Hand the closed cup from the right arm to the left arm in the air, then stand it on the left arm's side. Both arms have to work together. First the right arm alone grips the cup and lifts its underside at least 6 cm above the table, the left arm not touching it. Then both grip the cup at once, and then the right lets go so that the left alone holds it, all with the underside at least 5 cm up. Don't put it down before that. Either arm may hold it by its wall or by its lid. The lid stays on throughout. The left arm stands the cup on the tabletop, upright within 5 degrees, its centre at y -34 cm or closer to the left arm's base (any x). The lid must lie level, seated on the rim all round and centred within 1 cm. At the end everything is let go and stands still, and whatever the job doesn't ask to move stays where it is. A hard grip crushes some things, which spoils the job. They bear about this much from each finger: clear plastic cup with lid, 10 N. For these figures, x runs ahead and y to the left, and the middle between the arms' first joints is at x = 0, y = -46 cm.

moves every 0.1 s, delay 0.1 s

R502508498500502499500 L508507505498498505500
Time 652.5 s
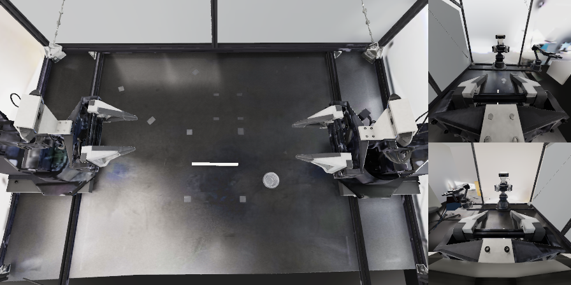C574 R539623286400496498498503600060 L459622291600500500500498400061

R503514496500503498500 L516513509496497510500
R503514493498502498500 L513508508497497508500
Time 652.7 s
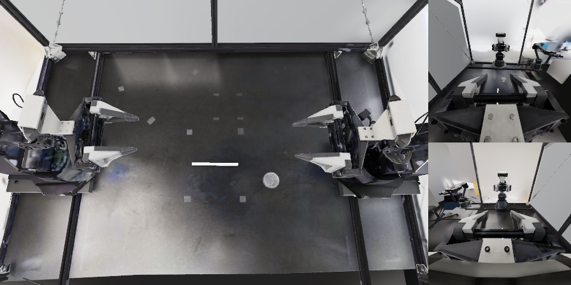C574 R539625286400497500500500600060 L461626291600507501501496400061

R505521492495502497500 L517507513496495508500
R506529494496504496500 L524511517494494509500
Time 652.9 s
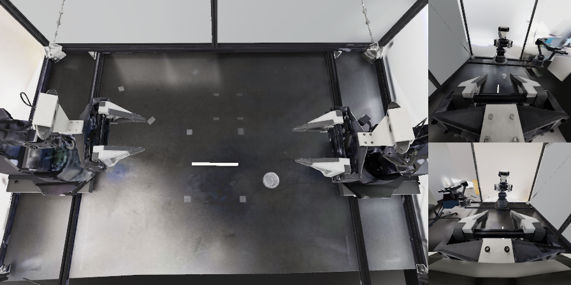C574 R540628285400498501501501600060 L463628292599512502503494400061

R506530493497504496500 L527513518494493510500
R506533492498505495500 L528514520493493510500
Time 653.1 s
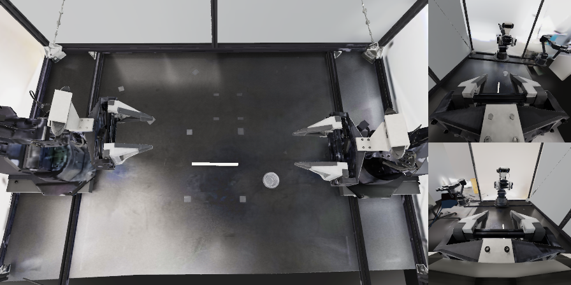C574 R541632284400500502502503600060 L467631294598518505506491401061

R507535492499506495500 L529515520492493511500
R507533492500505496500 L527512520493493509500
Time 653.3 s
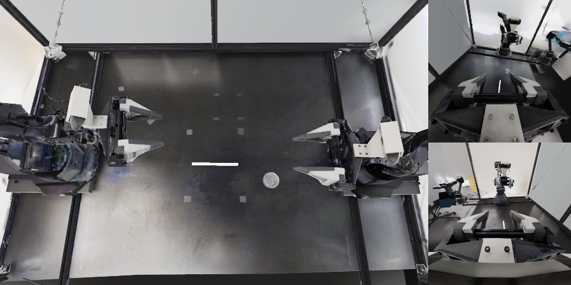C574 R542637282400503506506504600060 L471635297596526507511488401061

R507535493501505496500 L527512520492493509500
R507537493501505496500 L529513520491492510500
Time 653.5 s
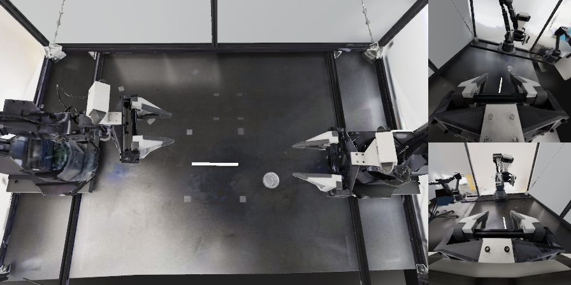C574 R543645280401506509510505599060 L477640300593536510517484403061

R507532493502504497500 L525511518492493509500
R508531492502503498500 L526510519491492510500
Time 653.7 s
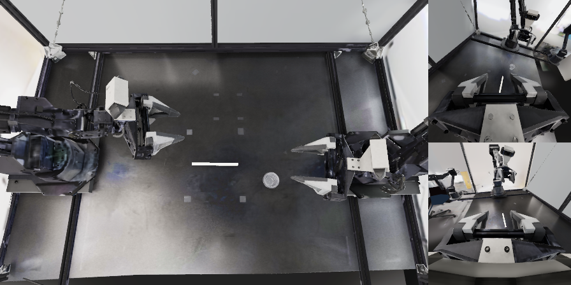C574 R544650279401508512512505599060 L480644302590542511521481404061

R508535493501504497500 L528511520490491512500
R506524496502503498500 L519505515493493508500
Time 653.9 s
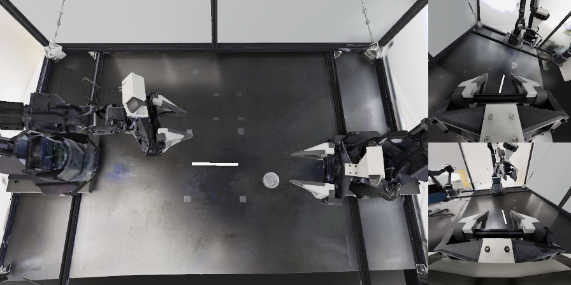C574 R545656278402510514515505599060 L485647305586550512526476406061

R505520496502502498500 L516502514495494509500
R505523497501503498500 L518502514493493512500
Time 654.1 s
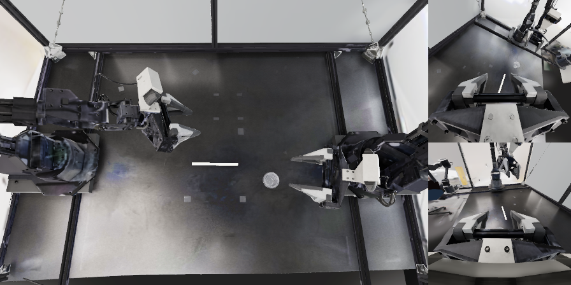C574 R546661277402512517518503598060 L488651307581558512533473409061

R505524495500503497500 L518503515491491515500
R505520494500503498500 L516502514490490515500
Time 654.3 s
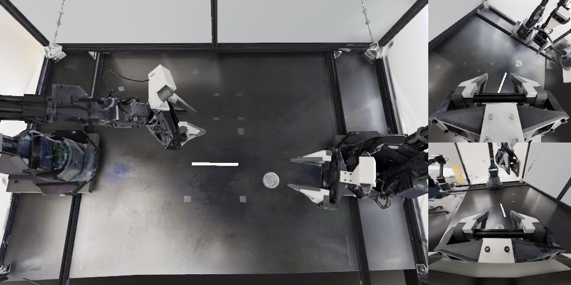C574 R547666277403515519520502598060 L491654309573567512541472413061

R504517495500503498500 L514500513490490515500
R503516495500503498500 L513498512489490514500
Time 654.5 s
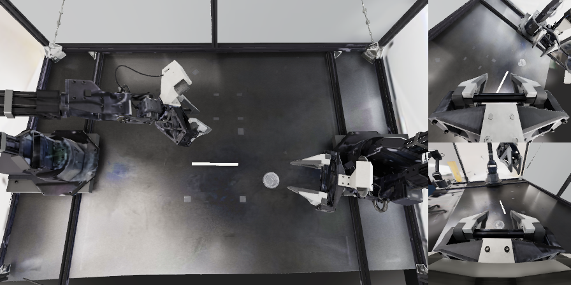C574 R548670276404516522522501598060 L493656310564576512548472417061

R503514497500503498500 L511497512489489514500
R503512497499503498500 L510496511488489514500
